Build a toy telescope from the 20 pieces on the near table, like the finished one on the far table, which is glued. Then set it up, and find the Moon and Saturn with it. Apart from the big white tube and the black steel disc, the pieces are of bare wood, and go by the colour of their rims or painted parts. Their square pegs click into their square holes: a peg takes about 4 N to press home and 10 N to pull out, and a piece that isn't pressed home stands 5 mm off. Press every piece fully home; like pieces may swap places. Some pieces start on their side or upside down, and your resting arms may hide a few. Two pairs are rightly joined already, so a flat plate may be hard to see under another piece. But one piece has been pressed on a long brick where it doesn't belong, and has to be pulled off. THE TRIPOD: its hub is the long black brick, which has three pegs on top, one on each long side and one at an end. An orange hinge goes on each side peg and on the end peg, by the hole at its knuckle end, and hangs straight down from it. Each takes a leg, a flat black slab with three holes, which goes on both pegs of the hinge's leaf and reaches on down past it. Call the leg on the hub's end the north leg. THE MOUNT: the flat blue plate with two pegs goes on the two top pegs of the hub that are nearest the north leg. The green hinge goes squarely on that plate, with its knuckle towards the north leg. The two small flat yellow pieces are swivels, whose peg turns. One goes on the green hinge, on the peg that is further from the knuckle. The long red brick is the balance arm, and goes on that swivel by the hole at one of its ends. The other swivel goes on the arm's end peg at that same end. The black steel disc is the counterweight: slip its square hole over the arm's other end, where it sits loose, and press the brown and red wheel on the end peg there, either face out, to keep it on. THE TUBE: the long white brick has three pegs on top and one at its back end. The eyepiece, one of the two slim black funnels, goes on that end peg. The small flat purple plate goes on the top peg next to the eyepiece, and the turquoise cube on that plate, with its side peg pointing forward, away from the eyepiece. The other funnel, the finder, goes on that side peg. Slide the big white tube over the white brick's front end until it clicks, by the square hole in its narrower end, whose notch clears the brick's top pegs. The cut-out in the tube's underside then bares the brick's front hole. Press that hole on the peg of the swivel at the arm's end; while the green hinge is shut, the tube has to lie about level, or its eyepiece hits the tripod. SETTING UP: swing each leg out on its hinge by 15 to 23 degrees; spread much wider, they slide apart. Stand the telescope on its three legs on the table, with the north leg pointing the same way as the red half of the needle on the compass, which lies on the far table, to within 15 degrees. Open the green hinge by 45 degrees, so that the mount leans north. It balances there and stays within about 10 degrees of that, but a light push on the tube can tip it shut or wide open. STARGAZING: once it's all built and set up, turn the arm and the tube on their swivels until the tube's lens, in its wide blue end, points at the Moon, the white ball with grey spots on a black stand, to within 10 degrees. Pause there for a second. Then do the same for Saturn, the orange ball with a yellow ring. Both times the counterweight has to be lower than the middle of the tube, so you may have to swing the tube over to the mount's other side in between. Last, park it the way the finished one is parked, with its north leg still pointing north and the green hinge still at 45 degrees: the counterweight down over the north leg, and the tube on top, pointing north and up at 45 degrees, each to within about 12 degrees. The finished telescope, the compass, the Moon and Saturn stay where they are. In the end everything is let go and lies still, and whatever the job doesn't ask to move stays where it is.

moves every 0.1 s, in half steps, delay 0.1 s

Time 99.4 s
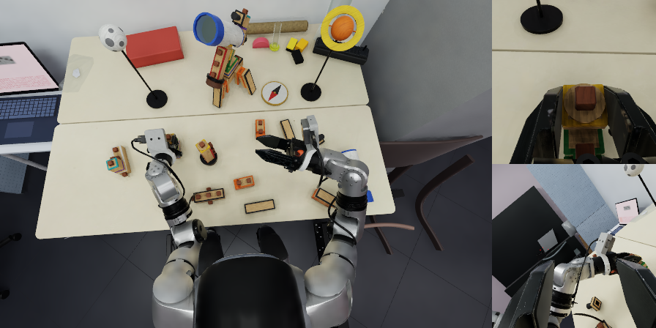C574 R502610294404483523509560579048e558634251 L435659321489550586599501512031e459647246

L500506500
L498504500
L498504500
L498504500
hold
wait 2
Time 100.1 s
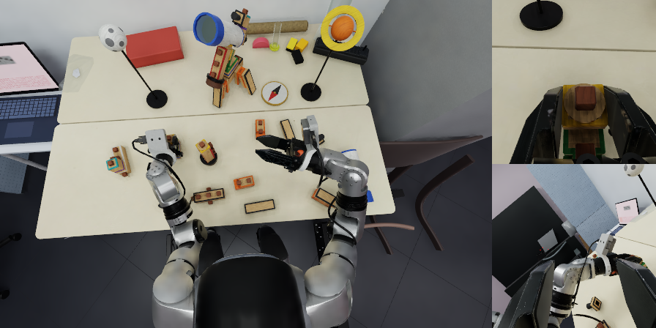C574 R502610294404483523509560580048e558634251 L435660321489551585599500513031e459647246

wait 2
L500512496498498498490
L500522494494498498490
L500528492492498498490
L501534488490500497490
L501532488492500496490
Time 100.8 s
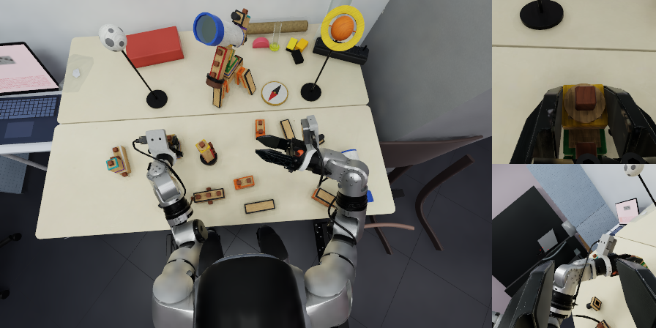C574 R502610294404483523509560579048e558634251 L435661321489551585599500513031e459648246

L501528488492500496490
L501524490492498498490
L500510494496500500490
L500498500500500500490
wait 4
L496496492500506500490
L493490486500512502490
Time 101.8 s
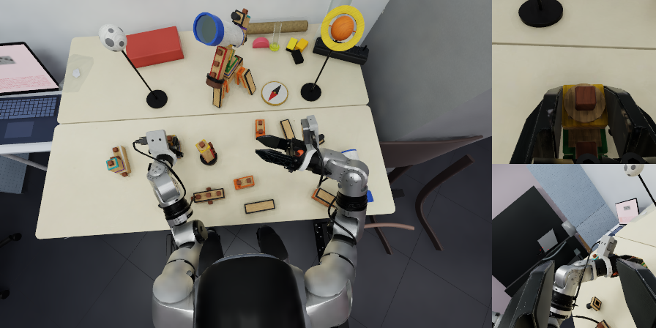C574 R502610294404483523509560580048e558634251 L435661321490551585599500512031e458648245

L486476467500530502490
L483462453502544500490
L488452437502558500490
L504450430502566498490
L516450427502572498490
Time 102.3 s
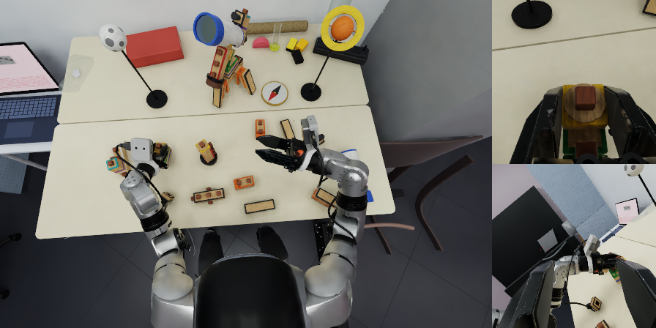C574 R502610294404483523509560580048e558634251 L430656311512552584599501485031e445647239

L522452425504572496490
L532456424504572496490
L537462422502570496490
L551466423504570498490e458468462
L559470421504568498490e464470464
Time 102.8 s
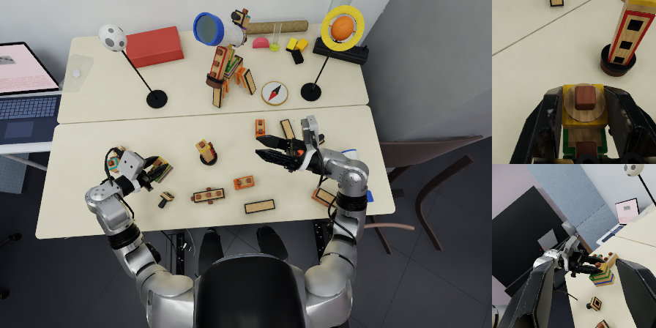C574 R502610294404483523509560580048e558634251 L438648295555553565576500435031e431641230

L577476422502570496490
L588476425504572496490
L588486433504564498490
L588492437504556498490
L571510454504542496490
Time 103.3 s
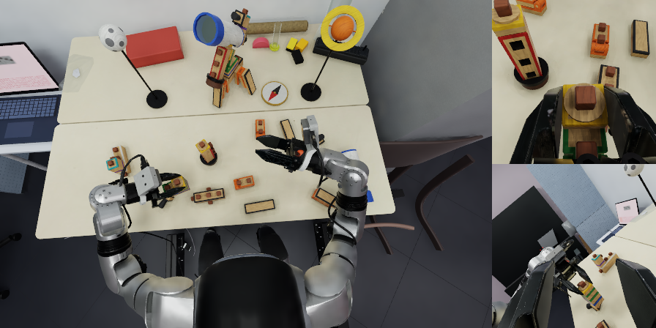C574 R502610294404483523509560580048e558634251 L455645280580552529534499406031e426636225

L552522467504530498490
L527526484502514498490e493492486
L510524493502506500490e487482485
L498510498
L498500504
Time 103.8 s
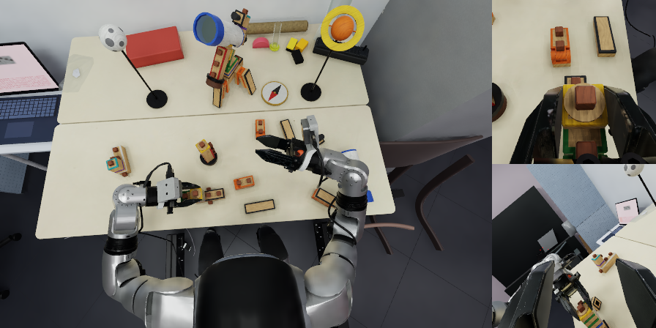C574 R502610294404483523509560580048e558634251 L465650273584552512515499401031e425635223

L492496506
L490496505502494500490
L490494505504494500490
L490494505504494500490
L492492506
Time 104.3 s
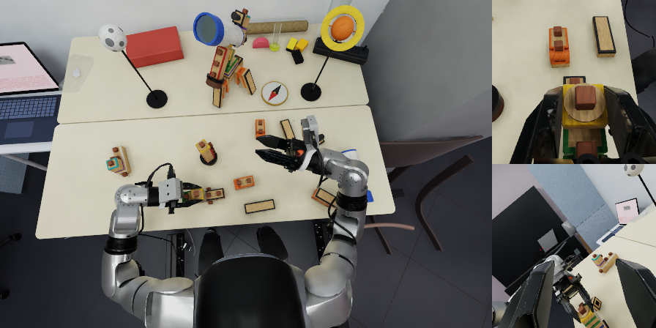C574 R502610294404483523509560580048e558634251 L465650273585552513515499401031e425635223

L496494504
hold
hold
hold
hold
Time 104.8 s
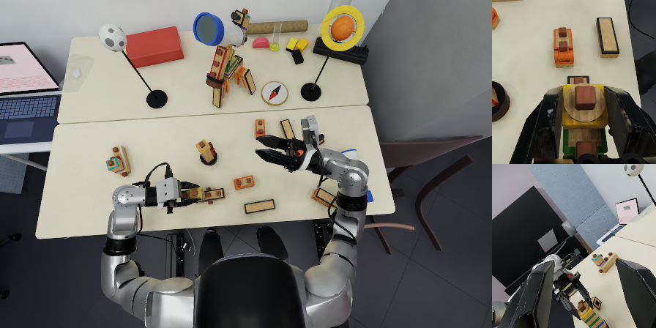C574 R502610294404483523509560580048e558634251 L465649274585551515517500401031e425635223

L510500501
L518502503
L522502501498502498490
L522504501e492486506
L520504501e490480503
L520502501
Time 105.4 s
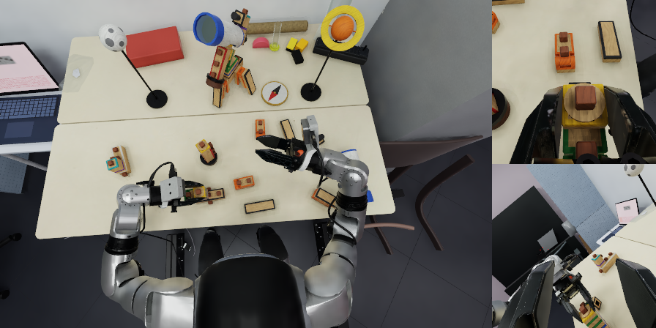C574 R502610294404483523509560580048e558634251 L467650275584551515517501401031e425634223

L524502501
L516502501
L510502501
L506500500
L504500500
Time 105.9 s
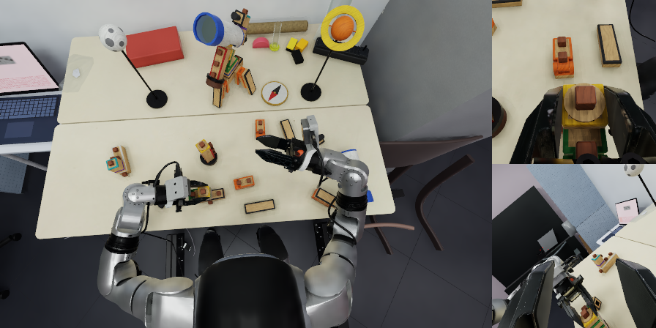C574 R502610294404483523509560580048e558634251 L470650275585551514516501401031e424633224

hold
hold
hold
hold
hold
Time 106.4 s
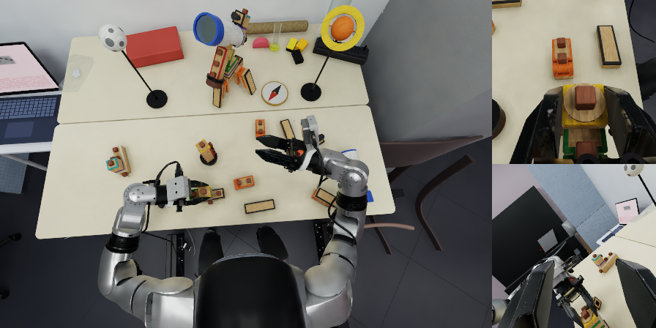C574 R502610294404483523509560580048e558634251 L471650275585551514516500401031e424633224

L498504500
L498506500
L494508500
L490510499
L496510500
L504508500e494490496
L502508504e492488498
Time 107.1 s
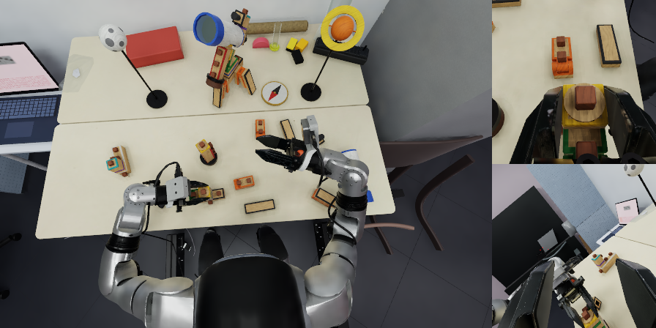C574 R502610294404483523509560580048e558634251 L470651275585550514516500401031e424633224

L496506504
L498502504
L498504500
hold
hold
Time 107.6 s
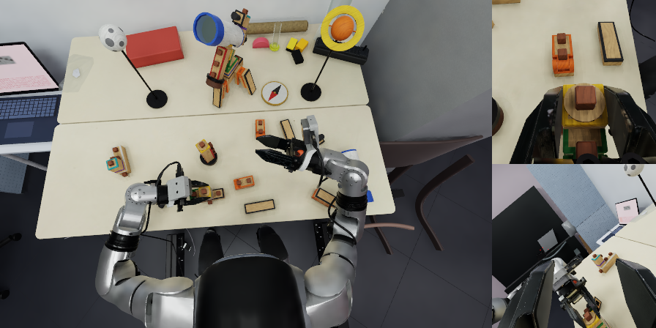C574 R502610294404483523509560580048e558634251 L470652275585551514516500401031e424632224

hold
hold
L496512496500498500490
L496520494496498502490
L494526494494498502490
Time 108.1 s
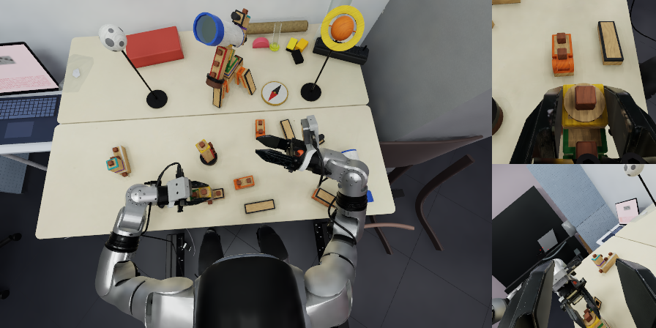C574 R502610294404483523509560580048e558634251 L470652275585550515516501401031e424632224

L494530492492498504490
L494528492492498504490
L494524494492498504490
L496520494492498504490
L498510498496498502490
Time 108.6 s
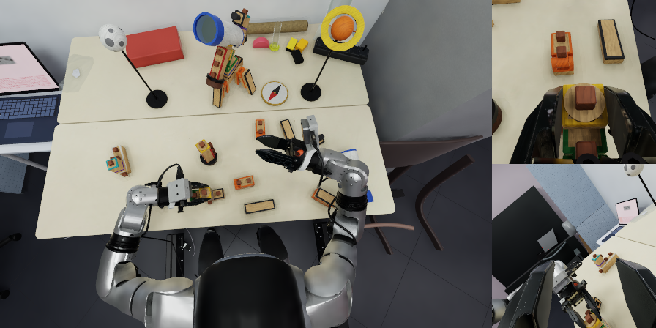C574 R502610294404483523509560580048e558634251 L470653275586550515516502401031e424632223

L500498502500500500490
Le496492502
Le496492502
hold
hold
hold
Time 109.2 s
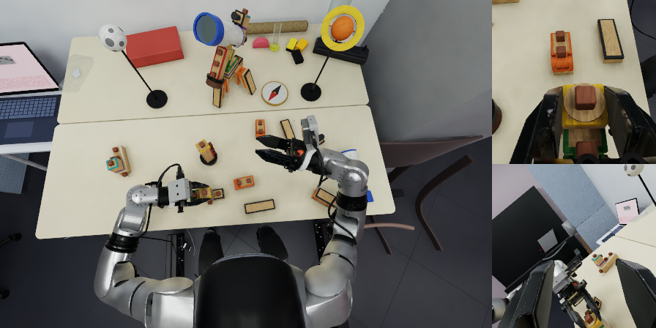C574 R502610294404483523509560580048e558634251 L470653275585550514516502401031e423632223

L498502500500498500517
L498502500500500500517
L500502500500500500513
hold
hold
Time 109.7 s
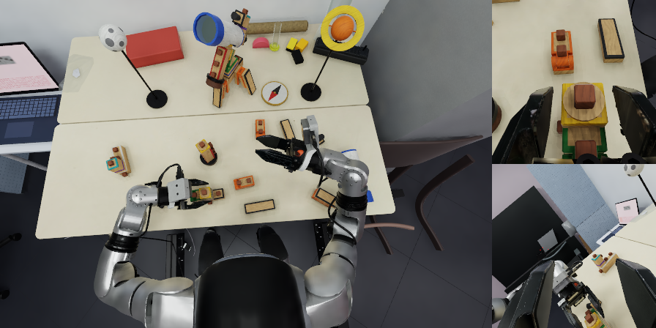C574 R502610294404483523509560580048e558634251 L470654275585550515516501401047e423632223

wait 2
R502510494504498496500 L498498502
R503520490506496492500 L494496502500498502500
R503552476515488481500 L488490501
R504578462524482473500 L484484499
R507608450532476462500 L484474497
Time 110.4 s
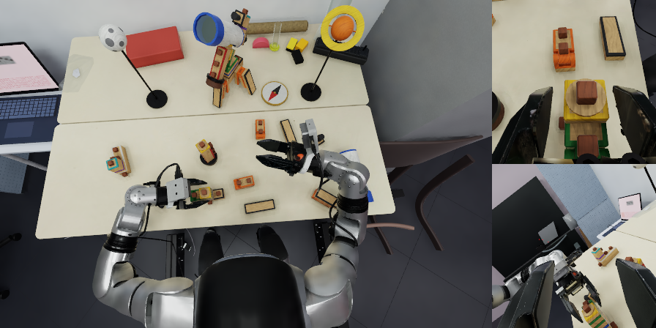C574 R503614292402487517508555583048e560635249 L469653275585551515517502401047e423631223

R507622440538472458500 L482468495
R508630436543468454500 L480462495
R508630434545468455500 L480460495
R510628436545468453500 L480464495500498498500e486466491
R510628436545468455500 L482472495e489466489
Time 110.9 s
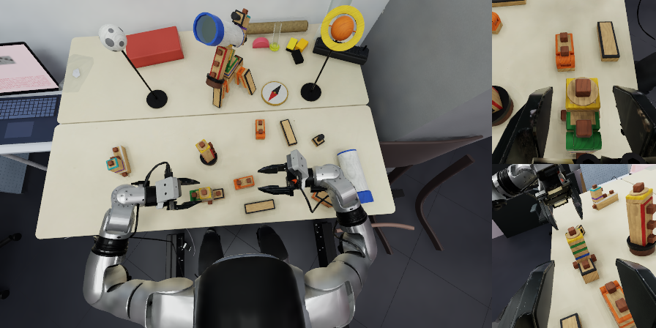C574 R505640279401516497502528596048e565636240 L465647274584551515517501401047e421627222

R509616442540470458500 L486482497
R507608446534472462500 L490488501502496494500
R505588456528478470500 L490496501
R500574464521482477500 L490498501
R497552476513490485500 L492500502
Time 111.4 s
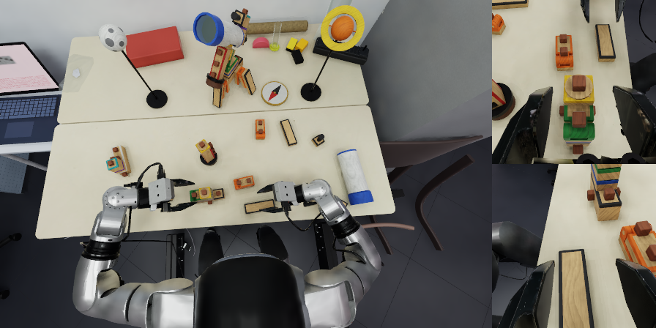C574 R506663268411544486487504599048e567638233 L462644273585550516518501402047e420623220

R495538484507494490500 L494502500e496486496
R499524490502498494500 L494500502e496486498
R500514492
R502508494
R502508494
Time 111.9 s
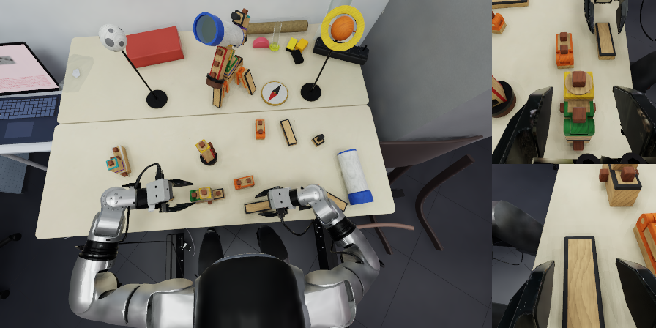C574 R505668266414549485483499599048e566639232 L461645273585550516518502402047e419622220

R502506494
R502506494
R502504496
hold
hold
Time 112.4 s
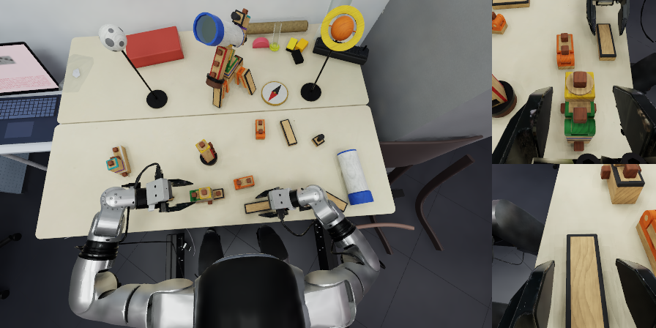C574 R505669265414549485483500599048e566639232 L461645273585550517518501402047e419622220

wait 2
R488514499
R476526497
R472530496
R478526499
R486516501
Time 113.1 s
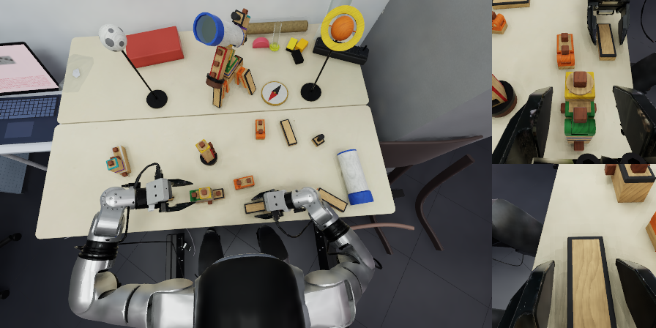C574 R502672264414549485483500599048e564641232 L461645273585550517518501402047e419621220

R490510501
R494504502500500500492
R496500502500500500492
R498500502500500500495
hold
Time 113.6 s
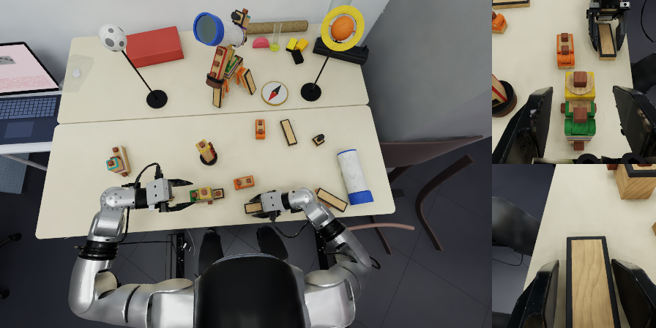C574 R501674264414550485483500599041e563642232 L461645273585550517518501402047e419621220

hold
hold
R498500502500500500480
R498500500500500500480
R500500500500500500489
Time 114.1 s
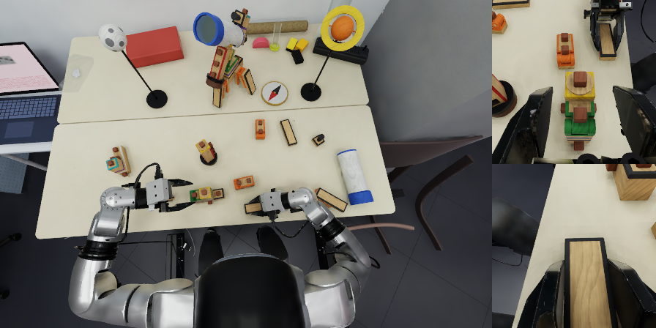C574 R500674264414550485483500599032e563642233 L461645273585550517518501402047e419621220

R500500500500500500490
R500500500500500500490
R500500500500500500490
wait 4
R500486502
R500474506
R501442524
R502418542500498502490
R502416566500494502490
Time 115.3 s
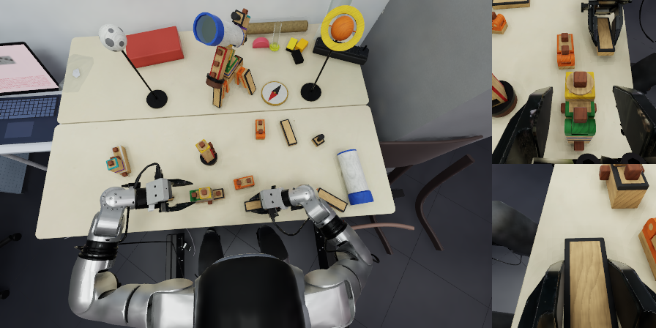C574 R500669267415551485483499599031e563641236 L461645273585550517518501402047e419621220

R503428582498494504490
R505466578496496504490
R508496567494498502490
R507514545
R506522534
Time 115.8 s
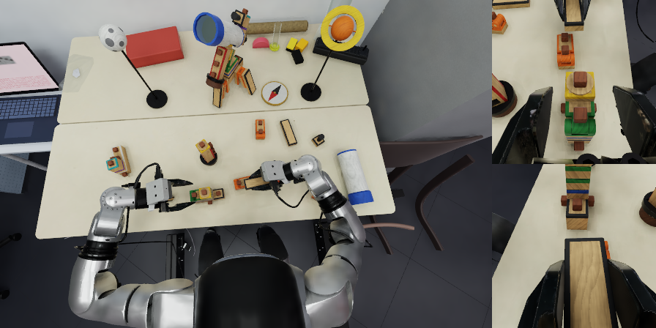C574 R500659282415549481478500598031e559636249 L461645273585550517518501402047e419621220

R505518520
R503512514e499486514
R502504508e503486510
R500498504
R496494502
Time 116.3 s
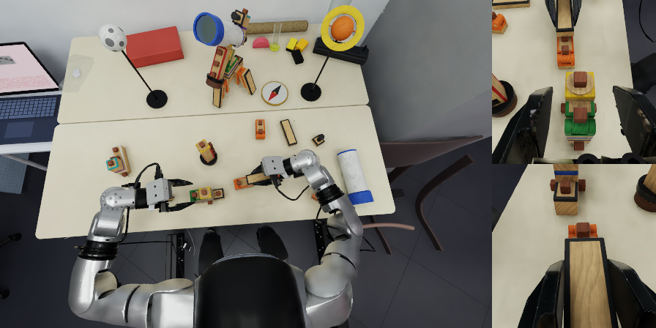C574 R501663285416551480478501598031e557635252 L461645273585550517518501402047e419621220

R498492504
R498492504
R498492504
R498492504
R500494504
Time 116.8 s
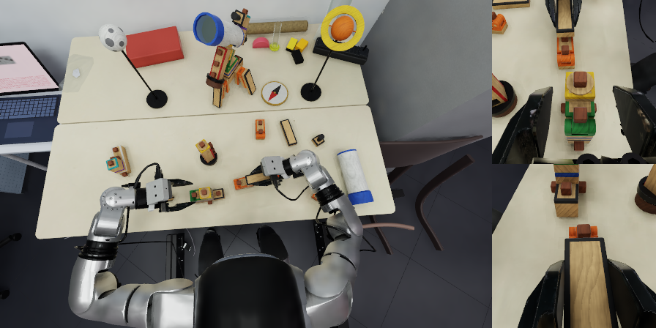C574 R501663286416550480478501598031e557635252 L461645273585550517518501402047e419621220

R500496504
hold
hold
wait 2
R484500495
R472500492
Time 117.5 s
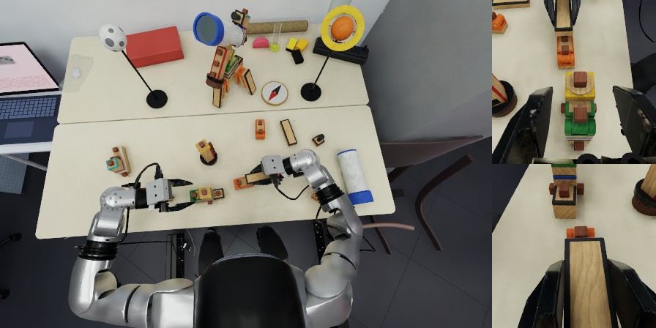C574 R501662286415549481478500598031e557635252 L461645273585550517518501402047e419621220

R467502490
R478504493
R484506493
R486506495
R482506493
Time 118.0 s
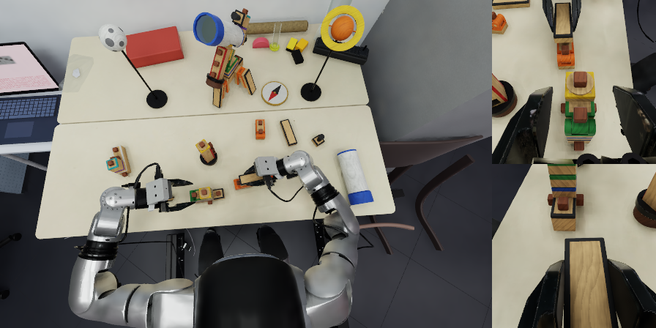C574 R496662285415548481479500598031e555635253 L461645273585550517518501402047e419621220

R482506493
R482506493
R482506493e498494506
R488506495e500494506
R494504494
